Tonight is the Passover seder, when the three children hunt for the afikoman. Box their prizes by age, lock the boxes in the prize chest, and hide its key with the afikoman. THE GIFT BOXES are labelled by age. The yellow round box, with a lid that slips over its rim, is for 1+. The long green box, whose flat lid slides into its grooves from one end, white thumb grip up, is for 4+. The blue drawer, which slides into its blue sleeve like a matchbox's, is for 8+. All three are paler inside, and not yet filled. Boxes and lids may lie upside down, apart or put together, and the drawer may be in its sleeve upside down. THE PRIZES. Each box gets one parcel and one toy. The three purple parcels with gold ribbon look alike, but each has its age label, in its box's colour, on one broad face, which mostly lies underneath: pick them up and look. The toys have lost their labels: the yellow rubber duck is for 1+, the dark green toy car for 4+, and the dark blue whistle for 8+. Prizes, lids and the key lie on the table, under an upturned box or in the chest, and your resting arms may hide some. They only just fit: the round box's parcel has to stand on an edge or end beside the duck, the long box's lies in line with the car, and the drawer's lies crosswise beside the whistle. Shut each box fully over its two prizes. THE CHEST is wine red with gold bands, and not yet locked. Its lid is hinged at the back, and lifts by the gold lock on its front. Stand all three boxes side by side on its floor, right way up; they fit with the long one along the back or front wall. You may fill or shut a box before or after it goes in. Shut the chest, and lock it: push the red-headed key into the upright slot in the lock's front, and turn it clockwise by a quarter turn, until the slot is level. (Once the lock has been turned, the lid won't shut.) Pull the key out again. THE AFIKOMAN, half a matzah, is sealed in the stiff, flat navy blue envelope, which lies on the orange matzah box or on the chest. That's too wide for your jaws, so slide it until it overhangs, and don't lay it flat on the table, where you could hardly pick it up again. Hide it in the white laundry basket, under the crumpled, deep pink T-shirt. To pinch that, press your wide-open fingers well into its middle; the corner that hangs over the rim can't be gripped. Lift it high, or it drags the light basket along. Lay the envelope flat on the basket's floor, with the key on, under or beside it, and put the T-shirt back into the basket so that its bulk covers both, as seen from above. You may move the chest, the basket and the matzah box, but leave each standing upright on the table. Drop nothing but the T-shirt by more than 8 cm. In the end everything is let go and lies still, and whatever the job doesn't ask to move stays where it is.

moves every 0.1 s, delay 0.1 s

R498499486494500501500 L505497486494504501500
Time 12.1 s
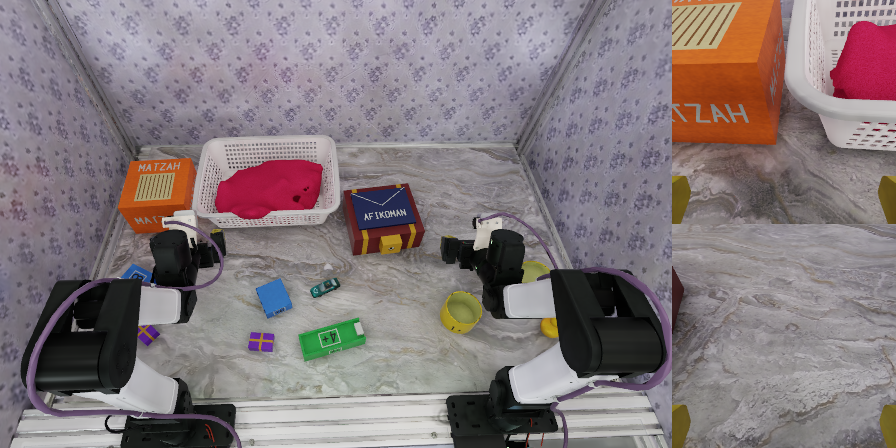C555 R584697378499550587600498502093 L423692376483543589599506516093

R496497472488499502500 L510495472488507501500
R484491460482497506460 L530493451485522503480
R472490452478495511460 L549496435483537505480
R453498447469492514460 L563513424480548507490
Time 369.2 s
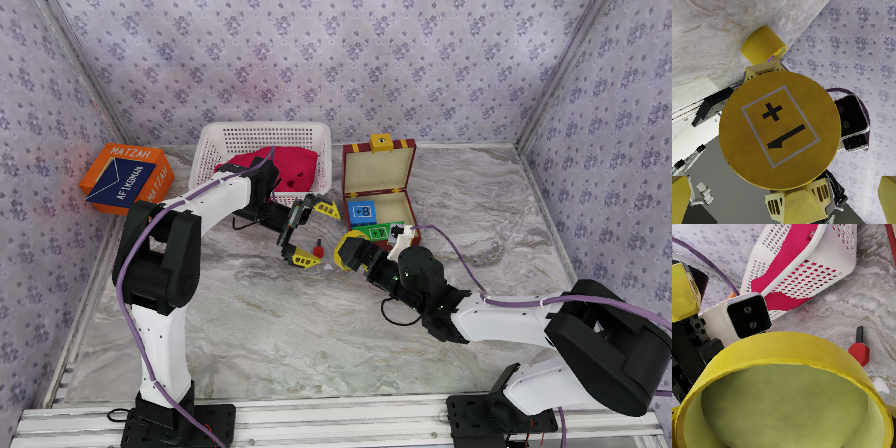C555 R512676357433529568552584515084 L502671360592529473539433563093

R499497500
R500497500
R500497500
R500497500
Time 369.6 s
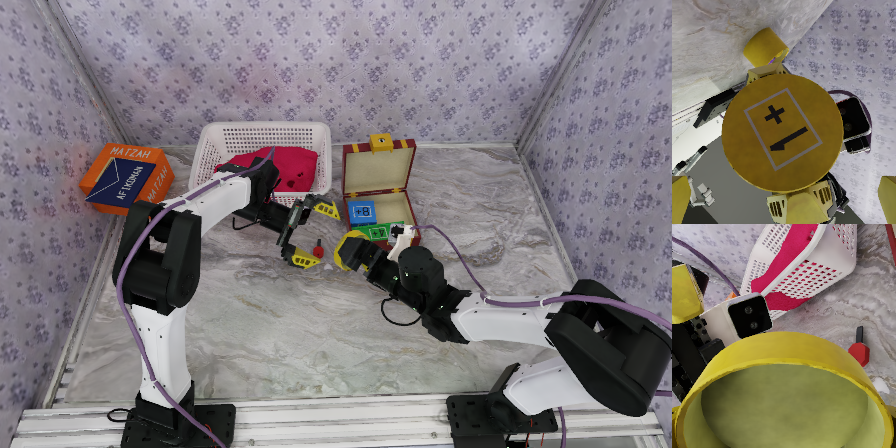C555 R512676357433529568552584515084 L502672360592530473540433563093

R499498500
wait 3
L504502500500500499500
L508503499500500498500
L510504499
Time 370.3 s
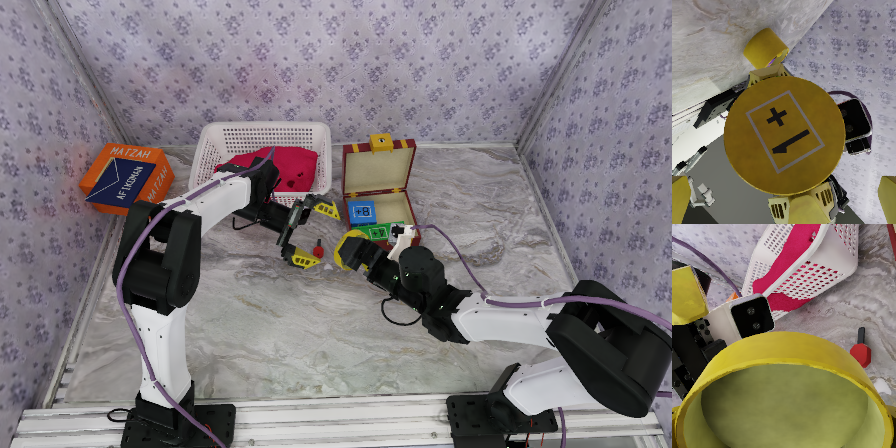C555 R512675357433529568552584516084 L502672360592530474540433563093

L510505497
L512503495
L513501494
L513499495
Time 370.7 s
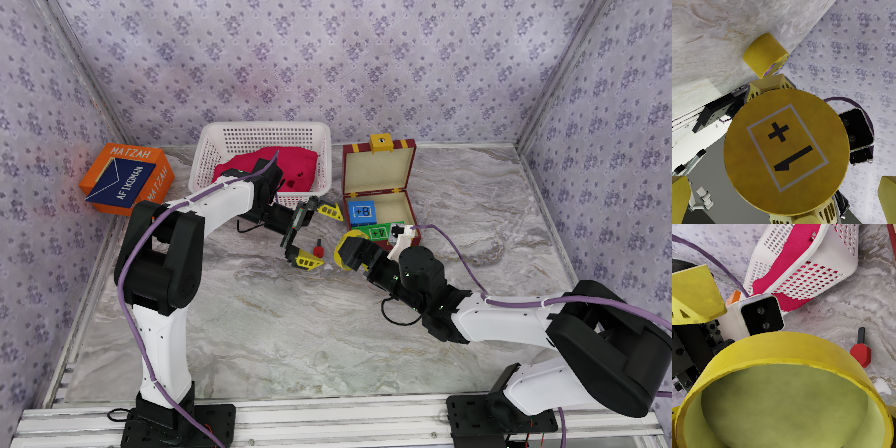C555 R512675357433529568552584516084 L504674360592530474539433563093

L512498495
L512496495
L511495495
L512493494
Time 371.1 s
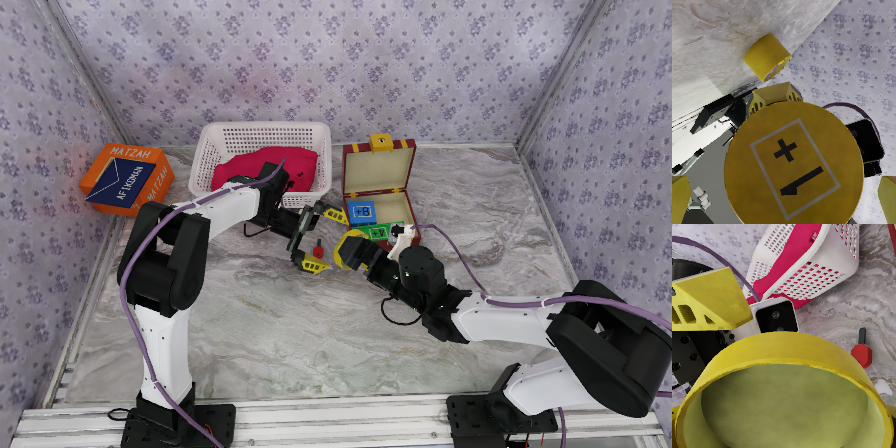C555 R512675357433528569552584516084 L507676359592529473540435565093

L512492495
L512491494502500498500
L512490495503500498500
L512489495503500498500
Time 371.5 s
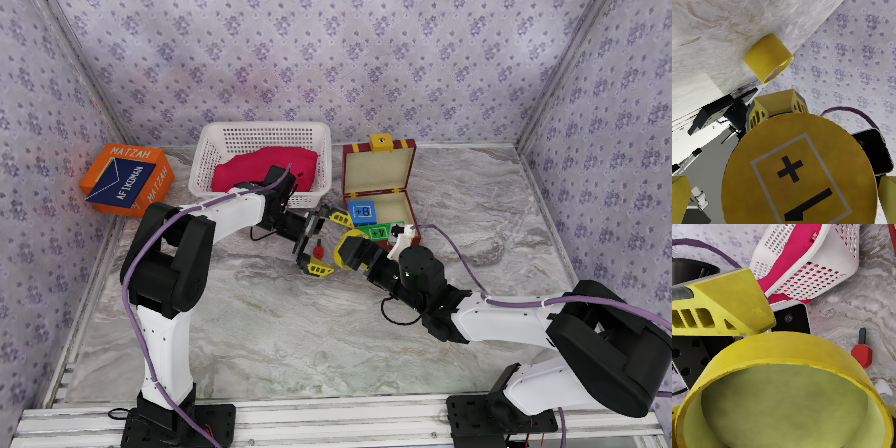C555 R512675357433528569552584516084 L510678358592529473540436566093

L512489495504500498500
L512489493504500498500
L512490490503501498500
L510487490503501498500
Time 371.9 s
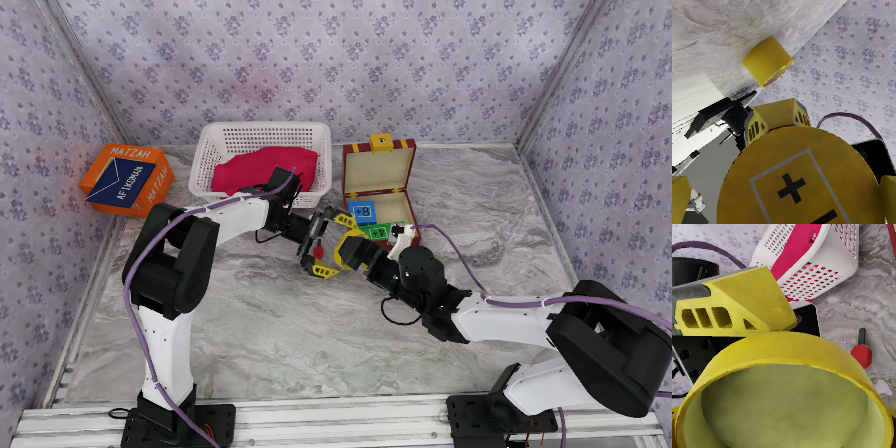C555 R512675357433528569552584515084 L512680358592529473539437567093

L509484490504502497500
L508483490504502497500
L507483490504502497500
L507483490504502496500
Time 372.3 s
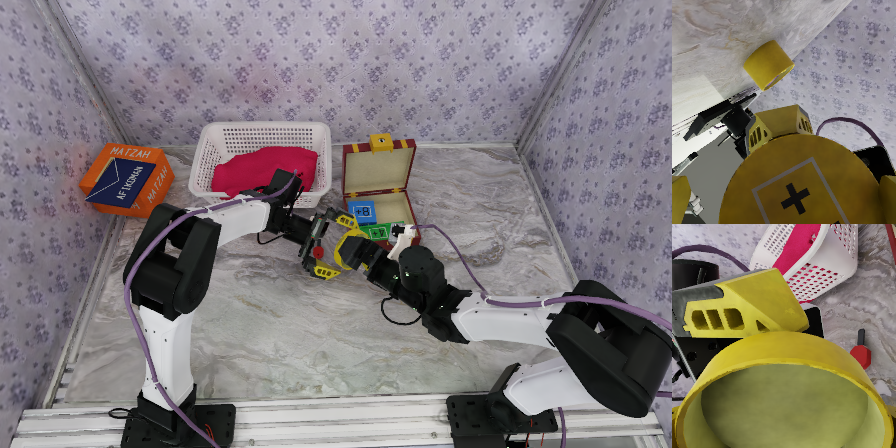C555 R512675357433528569552584515084 L513681358592530474539438568093

L507483490505502496500
L507483490504503496500
L506483491503504495500
R501502500 L506485490502505495500
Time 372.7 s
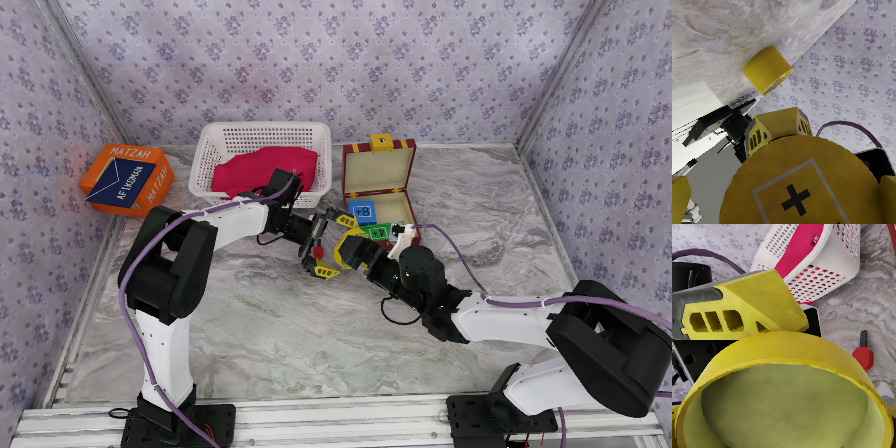C555 R512674357433527569551584516084 L513680358592532477539437567093

R501504499 L506487490501505495500
R501504499 L506488490501505495500
R500505499 L506488490501505495500
R501505499 L506488490501505495500
R501505499 L506488490501505495500
R501505499 L506488490501505495500
R500505498 L506488490501505495500
R501505499 L506488490501505495500
R501505499 L506488490501505495500
R501505499 L506489490500505495500
R501505498 L506489490500505495500
R501505498 L499488489500506495500
R501505499 L492487489499506495500
R501505499 L488485491500506495500
R502505499 L484483493499506495500
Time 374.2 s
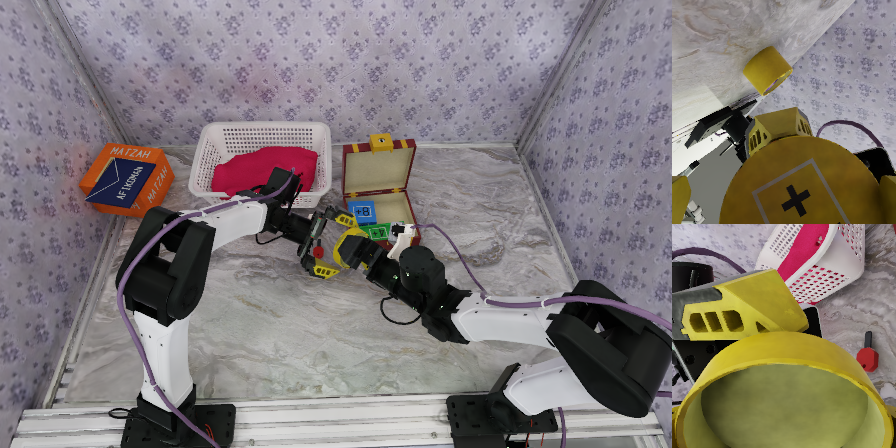C555 R511674357432526569550585517084 L512679358592533477540436566093

R502505500 L482481496499505494500
R503506500 L480482498498504494500
R503507500 L478485501497503494500
R503507500 L477487504496501495500
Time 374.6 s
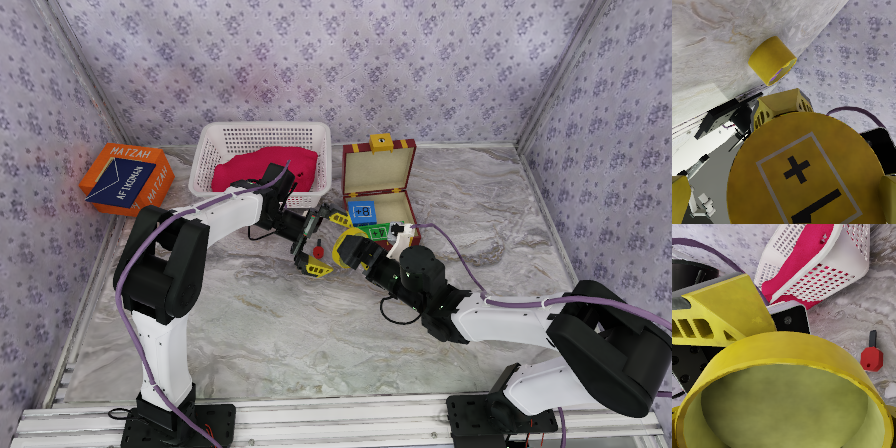C555 R511673357432526568550585518084 L509676357591533474542434562093

R503507500 L478491508496500496500
R502505500 L477499514495497499500
R502501501 L478507515495496502500
L480514515494495503500
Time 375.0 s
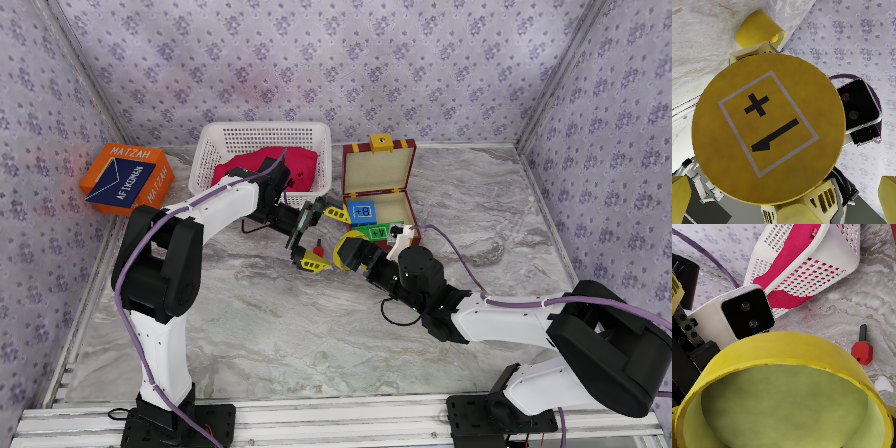C555 R511675356432529568552584516084 L507668356592527470540429558093

L483518513493496504500
L485518513492496504500
L485518514492495504500
L485519515492495504500
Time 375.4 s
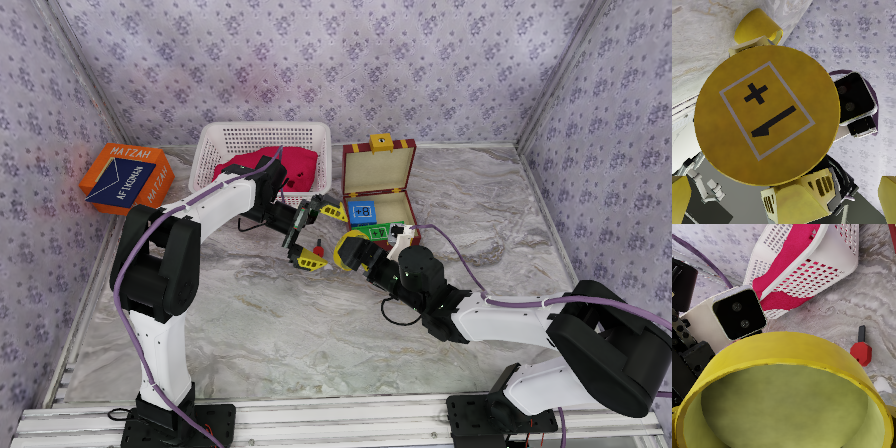C555 R512676357433529568552584515084 L506667356592527471540428557093

L487519512493496504500
L492514507495498503500
L498507502498499502500
L500501500
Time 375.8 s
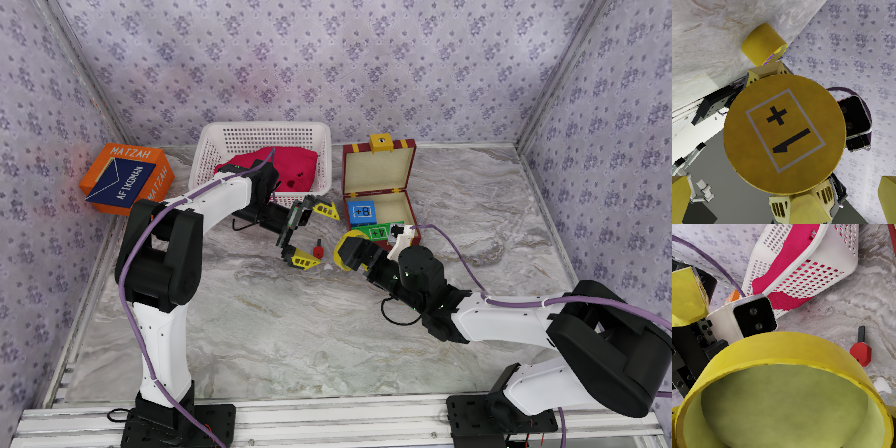C555 R512676357433529568552584515084 L502672359592527472539433564093

hold
hold
L503501501
L506502501
L509502500
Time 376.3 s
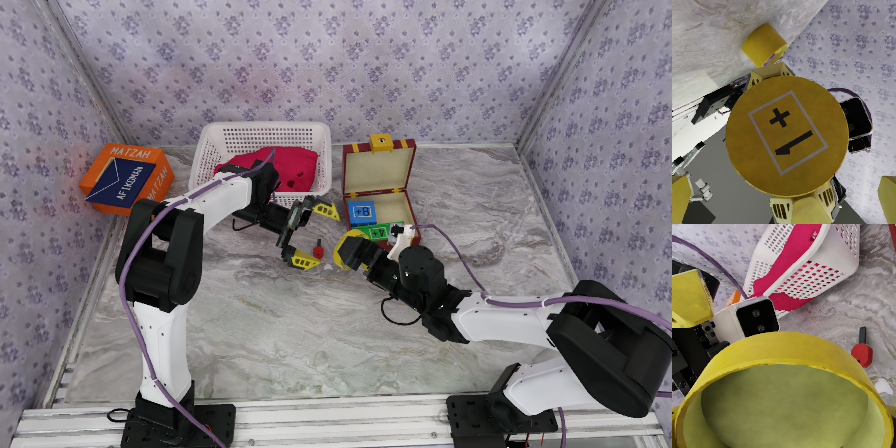C555 R512675357433528568552584516084 L502672360592527472539434564093

L509503499
L511504496
L513503494
L513501494503500501500
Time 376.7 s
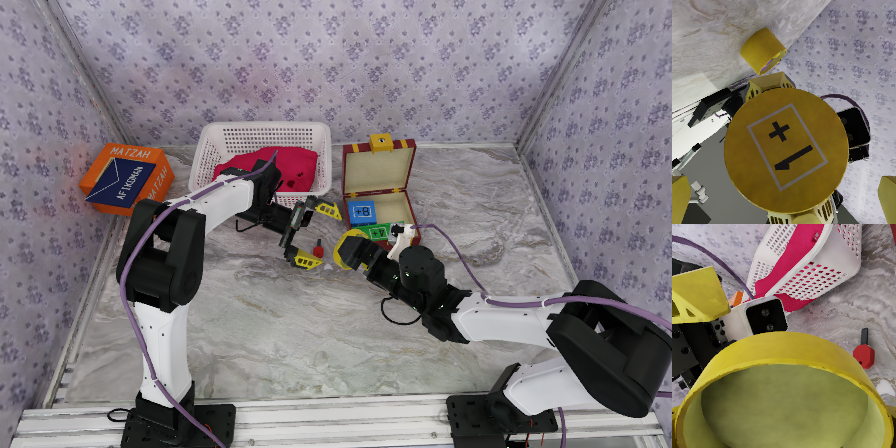C555 R512675357433528568551584516084 L504674360592527473538435566093

L513499495504500500500
L512496495505500500500
L512493496506500500500
L512492496506500500500
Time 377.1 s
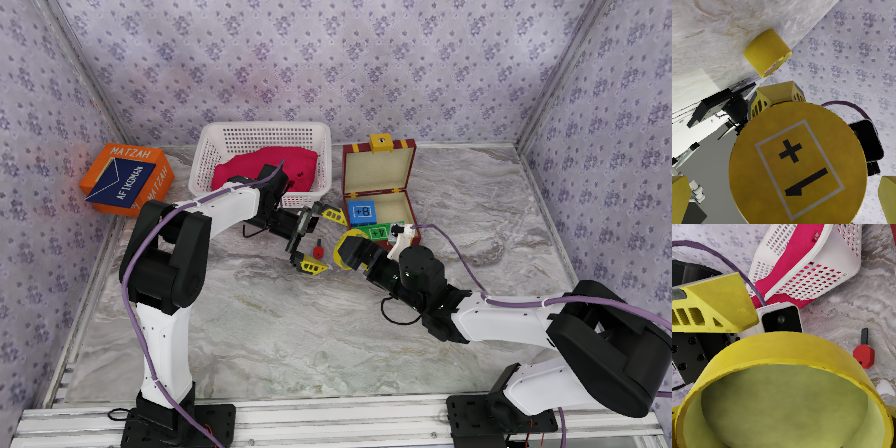C555 R512675357433528568551584516084 L507676359592527472539437567093

L513492496506500500500
L513494495506500500500
L513494495506500499500
L513494495506500499500
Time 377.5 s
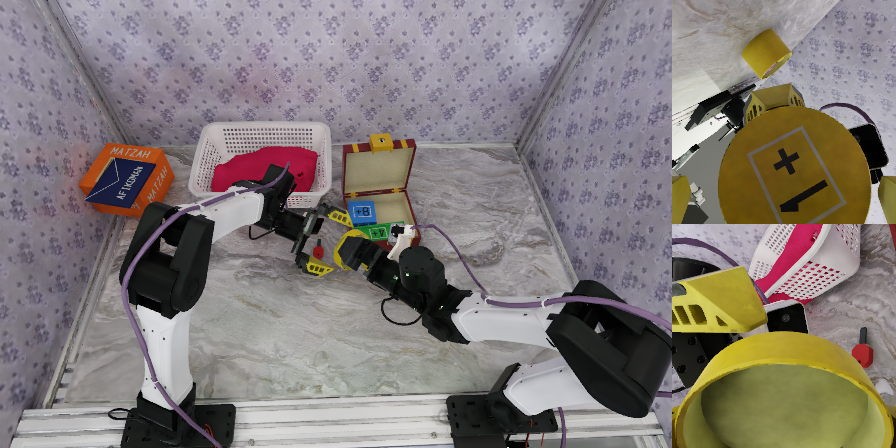C555 R512675357433528568551584516084 L509677358592528472539437567093

L514493496506499499500
L513493495506500499500
L513492492506501499500
L512491492506501499500
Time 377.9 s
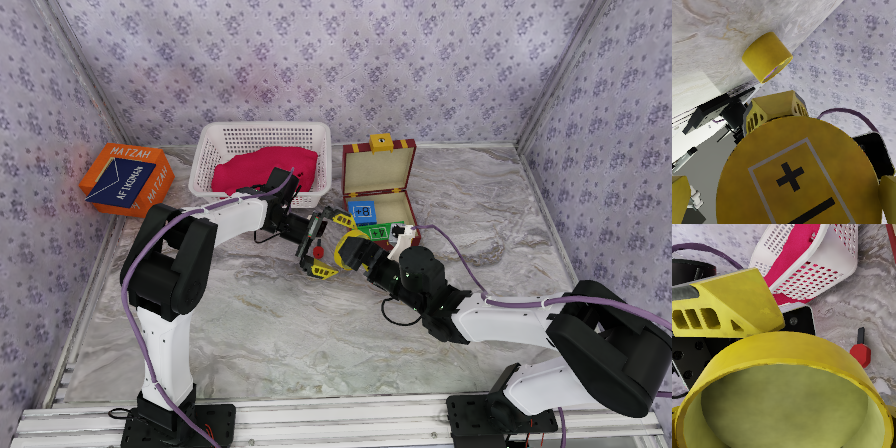C555 R512675357433529569552584515084 L512679358592528473539437568093

R497499499 L510491492505501499500
R497499499 L509489492505502499500
R497499499 L509489491505502498500
R497499499 L508488491506502498500
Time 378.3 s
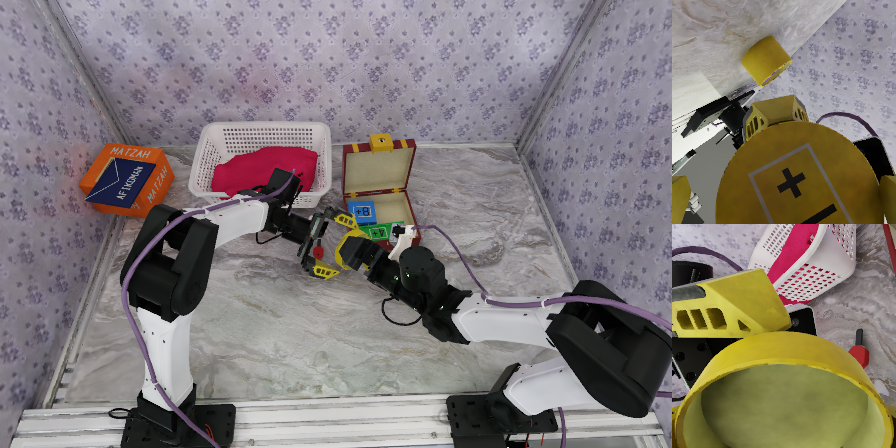C555 R512676357434529569552584515084 L512679358592529474539438568093

R498499499 L508489491506502498500
R498499500 L508489491505503498500
L508489492504504497500
L507490491502504496500
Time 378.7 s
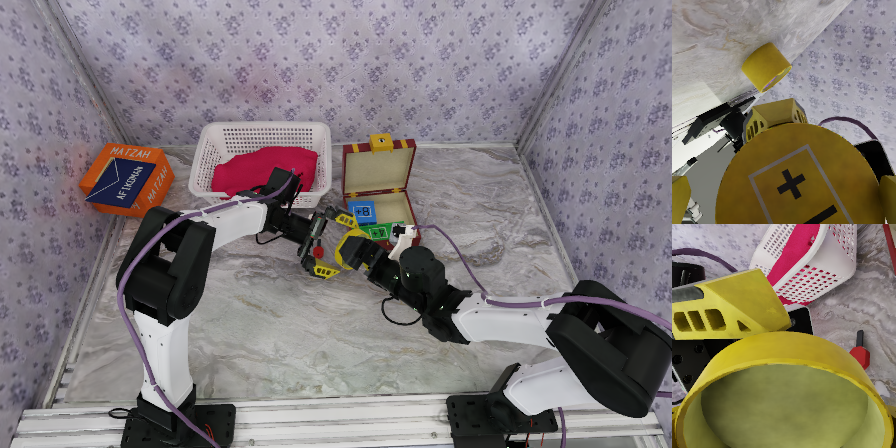C555 R512675357434528570552584515084 L513679358592532477539437567093

L507490491502504496500
L506490491501504496500
R498500499 L506490491501505495500
R498500499 L506491490501505495500
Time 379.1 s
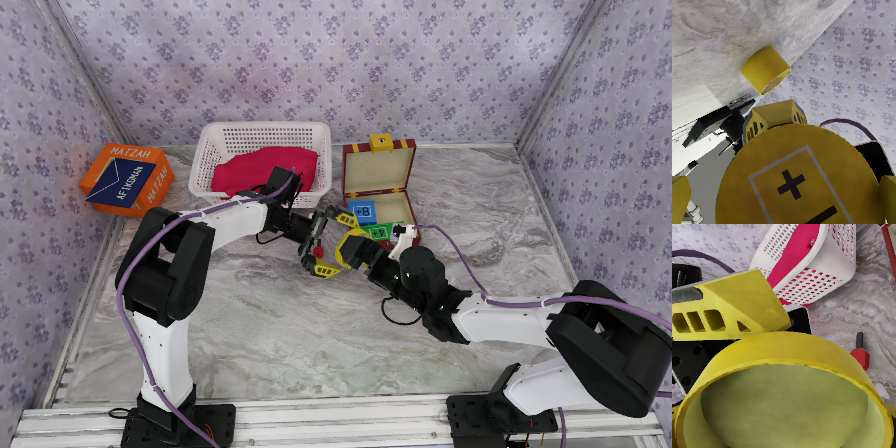C555 R513675358434528570552584515084 L513679358592533477539436566093

R498501499 L506491490501505495500
R498501498 L506491490500505495500
R497501498 L506491490501505495500
R498501498 L506491491501505495500
R498501499 L506491490500505495500
R498501499 L506491490500505495500
R498501499 L506491490501505495483
R498501499 L506491490501505495483
L505492489499505496491
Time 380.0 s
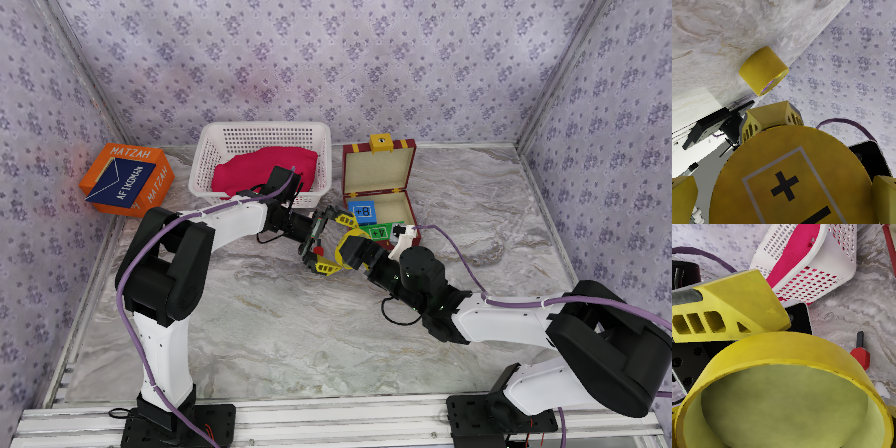C555 R513675357434528570552584515084 L513678359592532478539434565081

R498500499 L504492488498505496500
R498500499 L504492488498505496500
R498500499 L504492488498505496500
R498501499 L504492488498505496500
R497501499 L504493488498505496500
R498500499 L504492488498505496500
R498500499 L504492488498505496500
R498500499 L504492488498505496500
R497500499 L504492488498505496500
R498501499 L504492488498505496500
R498500499 L504492488498505496500
R498500499 L504492488498505496500
R498501499 L504492488498505496500
R498500499 L504492488498505496500
R498501499 L504492488498505496500
R498501499 L504492488498505496500
R498501499 L502492488498506497516
R498500499 L499492488497506497516
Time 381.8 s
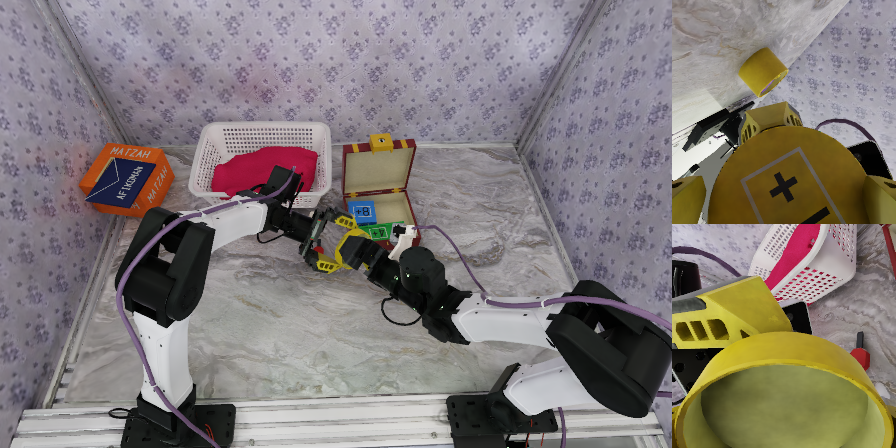C555 R513675357434528570552584515084 L513678359592533478539434565077

R497502498 L498491490498506496509
R496503497499497499490 L498488493500507495500
R497503497499497499490 L497488494500507495500
R497504497498497499490 L496489495499507494500
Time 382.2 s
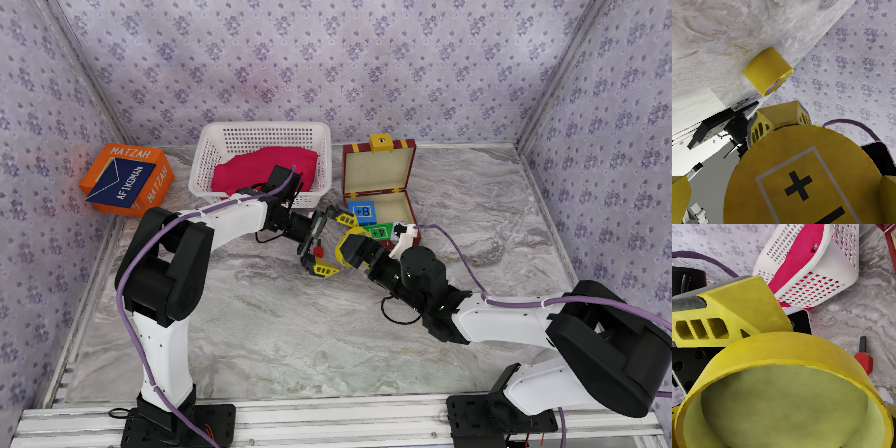C555 R513674358434526571551585516084 L512678358591535477541435564093

R498508497497498498490 L495491495498506494500
R498510496496498497490 L495493496497506494500
R500512497496499496490 L493491495496506494500
R501513498496499495490 L492489494496505494500
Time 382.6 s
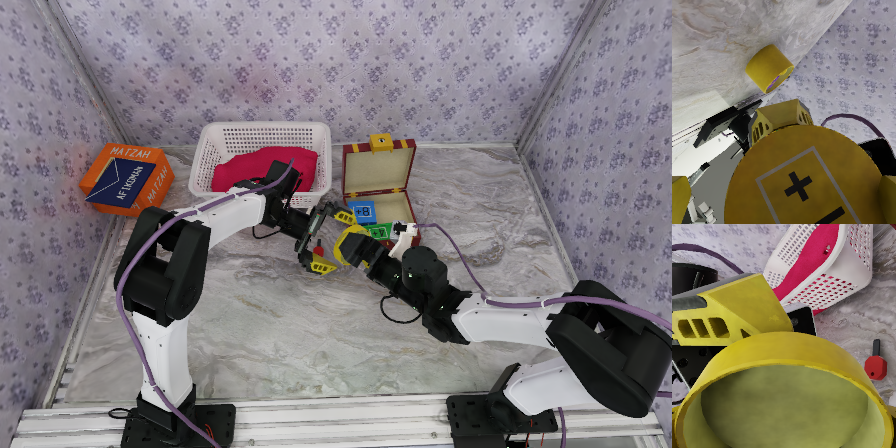C555 R512671358432522570548586519084 L511676359590536476543433561093

R501515498495499495490 L491486491496504494500
R502516498495499495490 L490483489495503494500
R502516498495500495490 L493481488495502494500
R503515499495501495490 L496478486496502493500
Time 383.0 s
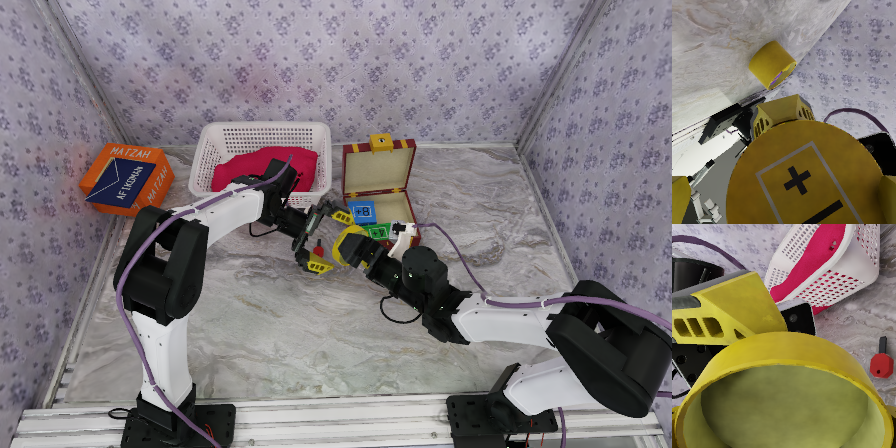C555 R511671357431522569547586520084 L510675358590536475544433560093

R504516500495501494490 L499479484496502493500
R504517500495501494490 L502480481496503493500
R505517501495502494490 L504480483497504493500
R506517502495502494490 L504481484497504492500
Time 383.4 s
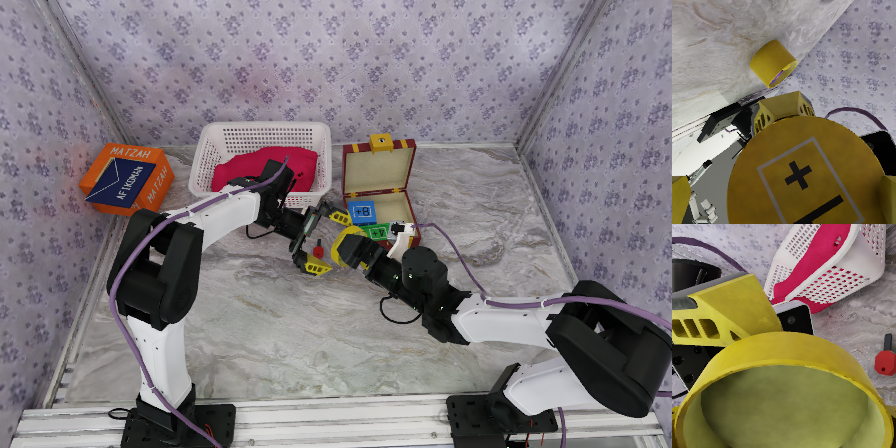C555 R510671356430521568546586521084 L509674357590537476543434561093

R507517502495503494490 L505481485497505492500
R507518502495503494490 L505482485497505492500
R507518502495503494490 L505482485497505492500
R507518502495503494490 L505482485497505492500
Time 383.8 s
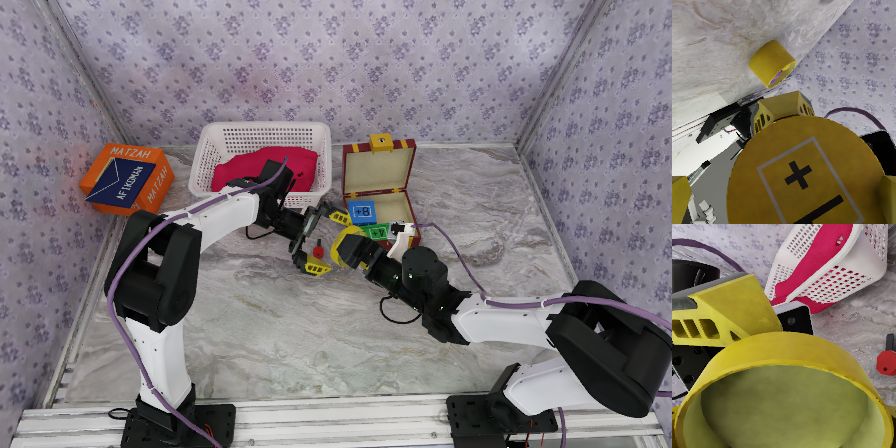C555 R510671356429521568546586521084 L509674357590537477543434562093

R507518502495503494490 L505482485497505492500
R507518502494503493490 L505482485497506492500
R507518502494503493490 L505482485497506492500
R507518502494503493490 L505482485497506492500
R507518502494503493490 L505482485497506492500
R507518502494503493490 L505482485497506492500
R507518502494503493490 L505482485497506492500
R507518502494503493490 L500500500500500500500
R507518502494503493490
R507518502494503493490
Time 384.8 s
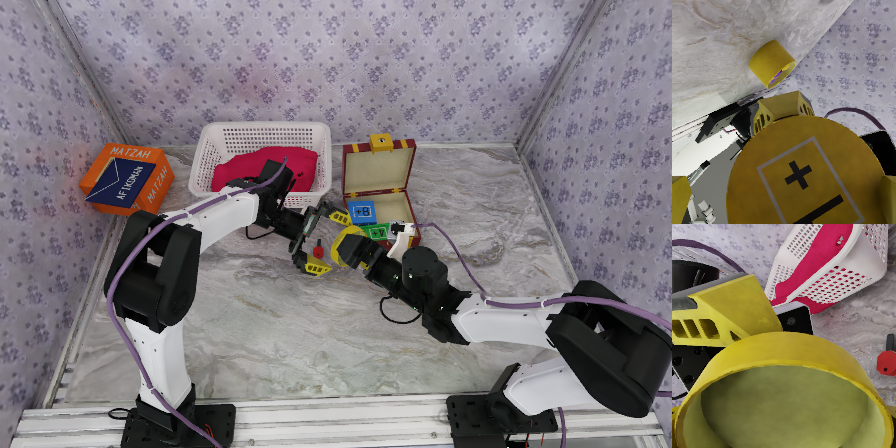C555 R510671356430521568546586521084 L509674357590537477543434562093

R506517502495502494490 L500498498
R506515502495502494490 L500497498
R505514501496502495490 L500496498
R504512501496502496490 L500496498
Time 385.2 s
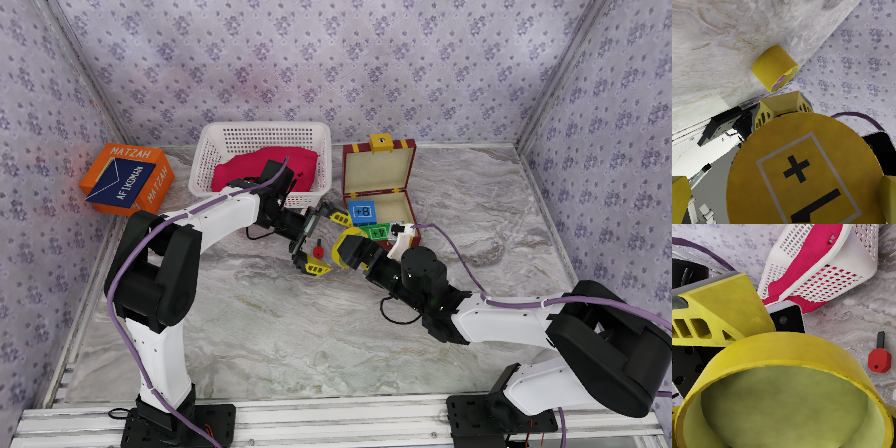C555 R511672357431524568548586519084 L509675357589539478544435562093

R503509501497501497490 L500496498499501497500
R502508500498501497490 L500496498499501497500
R502507500498501497490 L500496498499501497500
R502507500498501497490 L500495498499501497500
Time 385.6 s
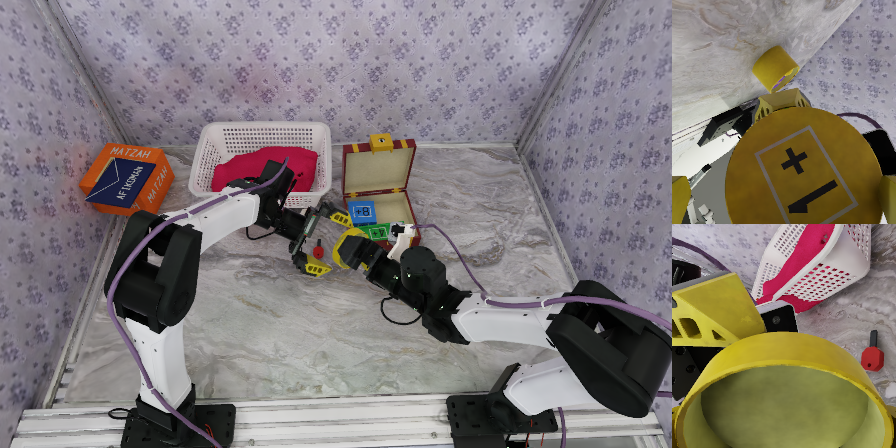C555 R511673357431525568549585518084 L509675357589539478544435562093

R502506500498501498490 L500495498499501497500
R502506500 L500495498500501497500
R502506500 L500495498500501497500
R502506500 L496496499499502497500
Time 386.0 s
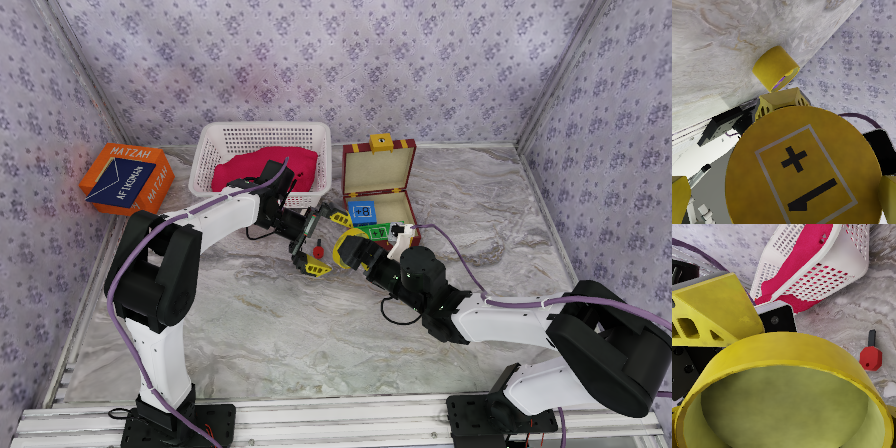C555 R511674357432526568550585518084 L509675357589539478544436563093

R502505500 L492496501499502497500
R502505500 L489495503499503496500
R501504500 L488493505499503496500
R501502501 L488490504498502495500
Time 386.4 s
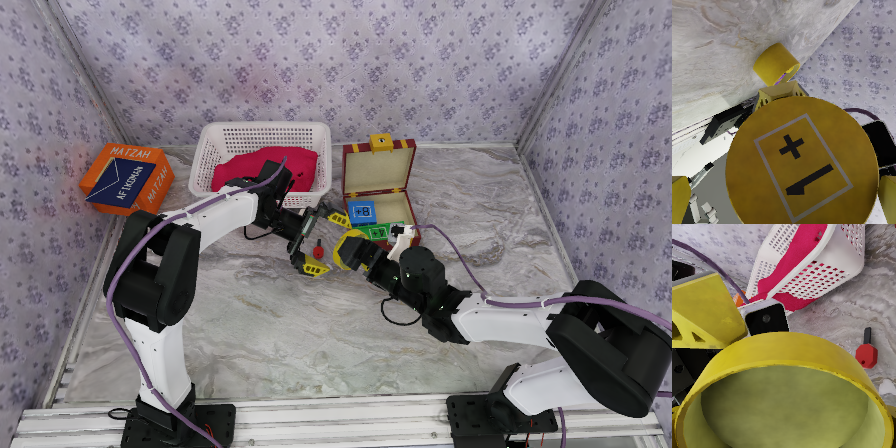C555 R512676357433529568552584516085 L508673356590536476543433560093

R499495501 L485498506497500499500
R497489501503499503490 L482502506495498502500
R497488501504499503490 L482501507496498502500
R497489501504499503490 L481502509497497503500
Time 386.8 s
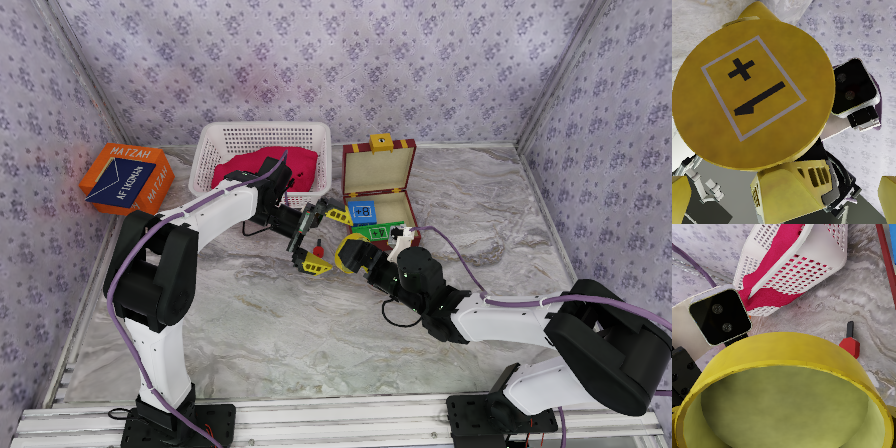C555 R512678356434532568554583513085 L508666353591527470540429557093

R497489501504499503490 L481504512497496504500
R497489501503499503490 L482508514498495506500
R498492501503499502490 L484511515498494507500
R498494500 L485514516498494508500
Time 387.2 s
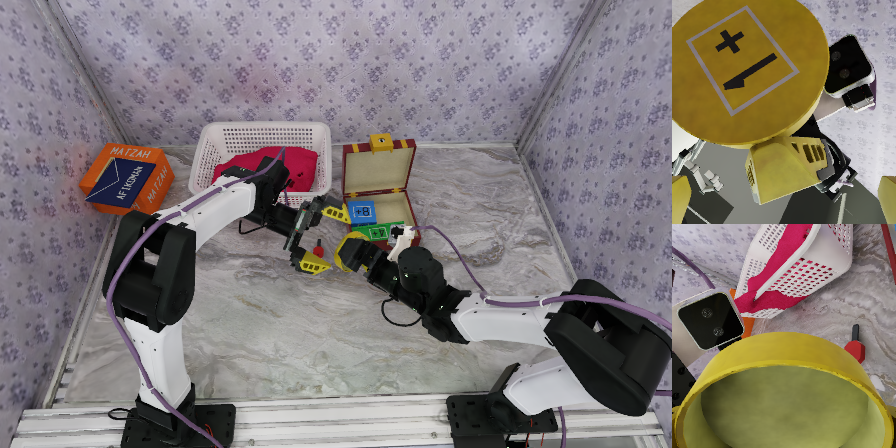C555 R512677357433530568553584515085 L507663351592523468538427557093

R498495500 L485515516498494508500
R499497499 L485515516498494508500
L485515516498494508500
L487515514498495508500
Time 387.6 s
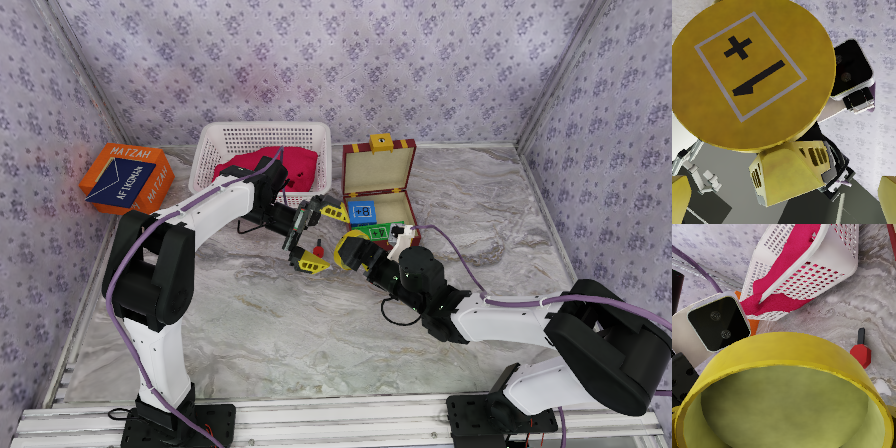C555 R512676357433528569552584516085 L506663352592523469537427558093

L492514509499497508500
L497514505499499507500
L499514502499500506500
L499513502498500504500
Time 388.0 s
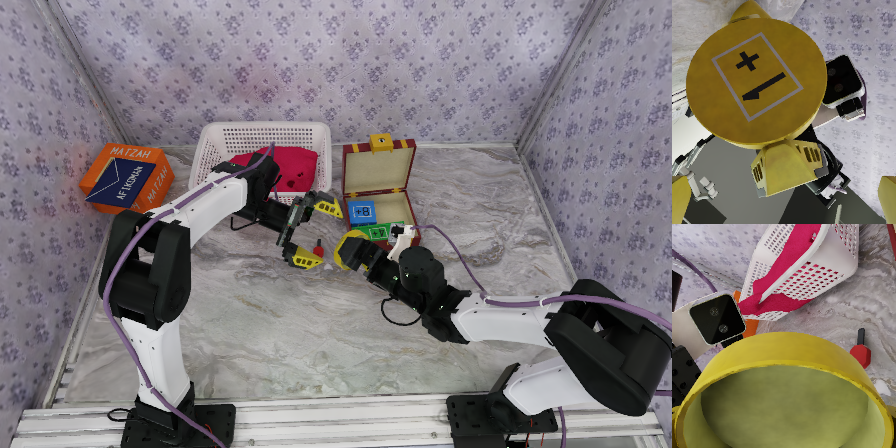C555 R512676357433528569552584516085 L503663355592526472538429559093

L500509501
L500504501
hold
hold
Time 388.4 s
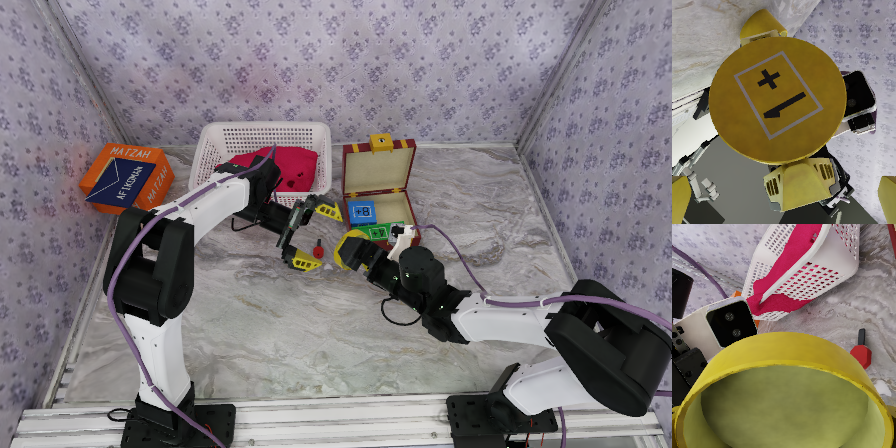C555 R512675357433528569552584516085 L503666355591529472540432561093

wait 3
L503500500
L505501500500499499500
L507502499
L508503497
